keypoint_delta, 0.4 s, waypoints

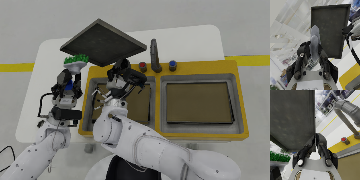R -149 585 395, 13 -12 98, 62 78 1, 2. L -291 525 321, 47 -55 69, 67 73 13, 22. Camera 867, -16 89 42, 99 17 0

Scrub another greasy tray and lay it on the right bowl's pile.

R474511443501604497490599485 L424477453475499513501535524
